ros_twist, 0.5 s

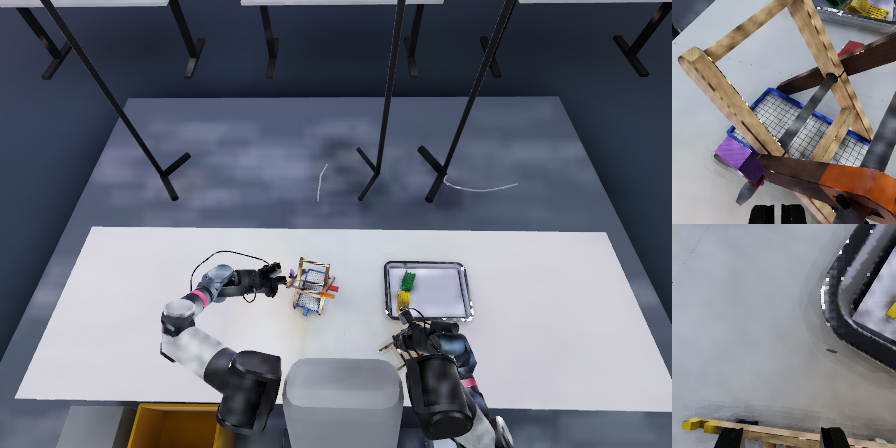R 232 -211 66, 31 49 -82, 53 -80 -28, 35. L 412 228 150, 28 -77 -57, -94 -34 0, 0. Camera -103 4 1400, 53 2 -85, 2 -100 -1

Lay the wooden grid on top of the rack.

right_twist: {linear: {x: -0.065, y: -0.110, z: 0.040}, angular: {x: -0.39, y: -0.18, z: -0.11}}
right_gripper: {position: 0.036}
left_twist: {linear: {x: 0.000, y: 0.000, z: 0.000}, angular: {x: 0.00, y: 0.00, z: 0.00}}
left_gripper: {position: 0.000}
